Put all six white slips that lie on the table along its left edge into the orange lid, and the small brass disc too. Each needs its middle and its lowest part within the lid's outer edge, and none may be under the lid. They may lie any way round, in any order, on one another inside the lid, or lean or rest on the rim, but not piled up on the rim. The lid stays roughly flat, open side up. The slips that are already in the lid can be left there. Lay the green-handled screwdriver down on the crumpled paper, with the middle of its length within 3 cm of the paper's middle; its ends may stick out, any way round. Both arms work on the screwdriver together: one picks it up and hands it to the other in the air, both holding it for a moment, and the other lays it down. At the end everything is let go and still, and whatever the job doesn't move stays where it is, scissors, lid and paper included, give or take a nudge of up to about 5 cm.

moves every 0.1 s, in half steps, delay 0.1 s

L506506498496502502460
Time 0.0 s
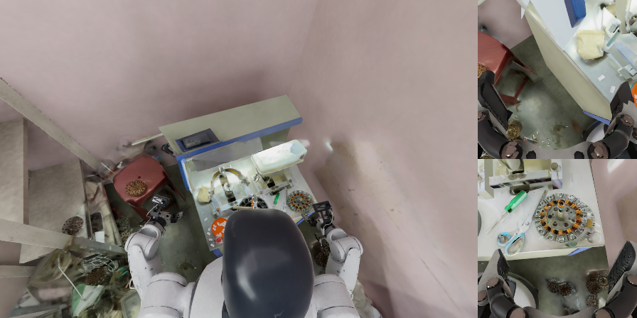C560 R594758326481559578597499525121e583745206 L422751331522556580596502472121e431741210

L512512497494504502460
L528524494489508507460
L539538489481512510460
L551542488477516510460
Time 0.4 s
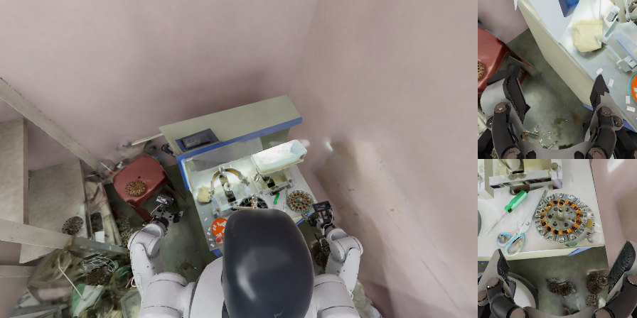C560 R594758326481559578597499525121e583745206 L426755329523563574595504468069e429741210

L553546488477518512460
L555548488477518512470
L555550488475518512484e450492528
L555548488475518512495e441490537
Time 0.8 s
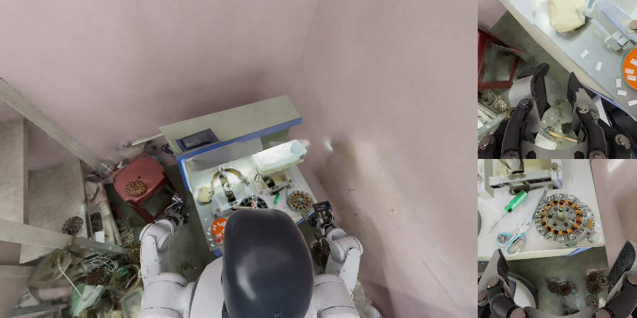C560 R594758326481559578597499525121e583745206 L437765326525577559590504457018e424741215

L553550486475520514500
L553550488475520514500
L553550490473520514500e457494568
L550552496477516512500e455490568
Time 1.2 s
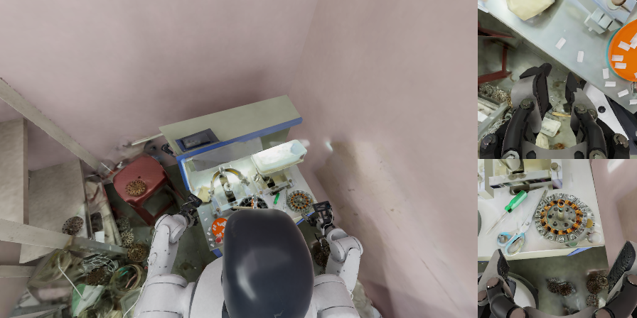C560 R594758326481559578597499525121e583745206 L448776323523589539583503444015e417741224

L542556499483514511500
L532550501487512507500
L525542506488508505500e480492548
L515528507492504505500e467482543
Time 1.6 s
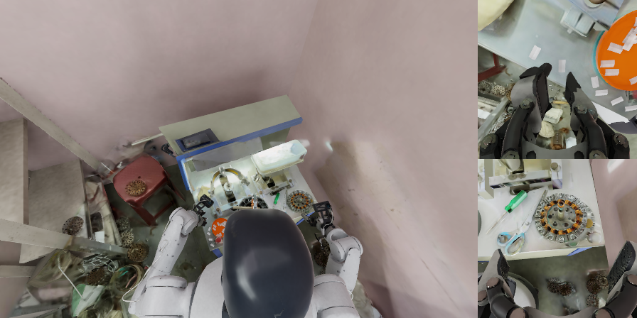C560 R594758326481559578597499525121e583745206 L456788323520595525578500437015e412740235

L504516506494506504500
L502506504
Le491494507
Le490494503
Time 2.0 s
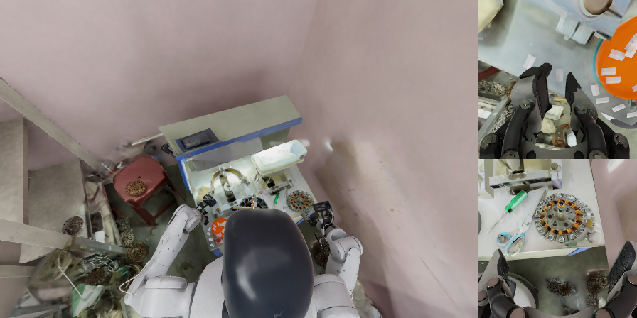C560 R594758326481559578597499525121e583745206 L457790323519596522576500435015e409739240

hold
hold
hold
L500506500
L502510498
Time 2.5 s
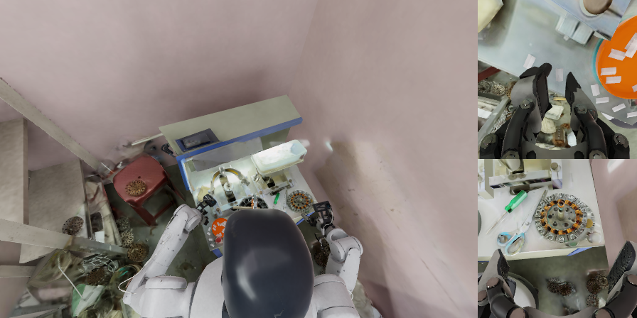C560 R594758326481559578597499525121e583745206 L457790323519596522576500435015e408738241

L500510496e473482508
L502512496e465476513
L496512498
L500510498
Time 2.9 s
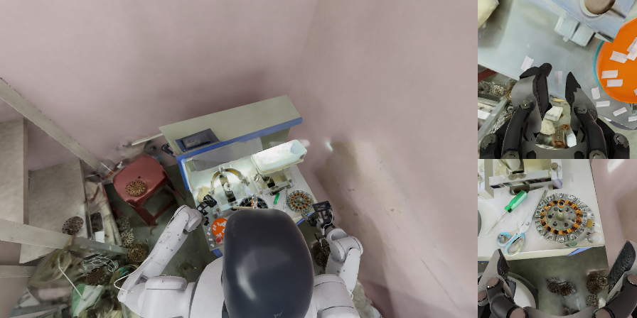C560 R594758326481559578597499525121e583745206 L457792323519596522576500435015e404735242

L500510498
L498510500e477480510
L500510498e473478514
L494508500
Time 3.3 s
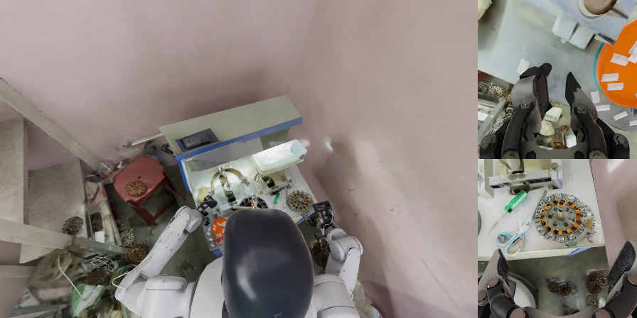C560 R594758326481559578597499525121e583745206 L458794323519596522576499435015e402734243

L500510498
L500510498
L500500500
L500500500500500500500
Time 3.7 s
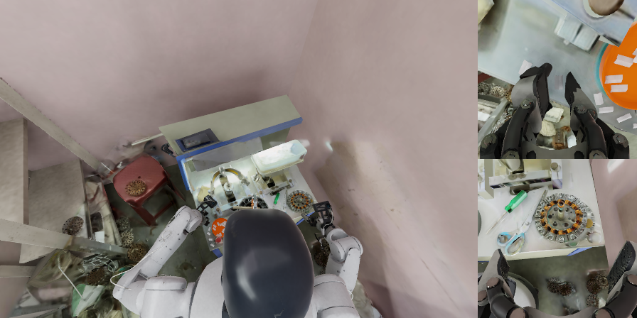C560 R594758326481559578597499525121e583745206 L457794324519596523576500435014e401733244

hold
hold
L498504498
L496506496
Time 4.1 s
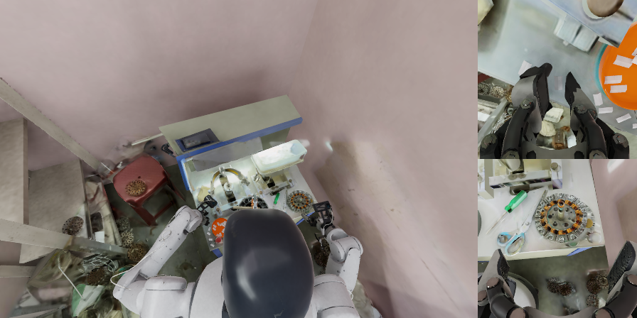C560 R594758326481559578597499525121e583745206 L458794324520595523576500435014e401733244

L496506494498500502485
L496506494498500502486e483484509
L500506494498500500495e483484509
L500506494
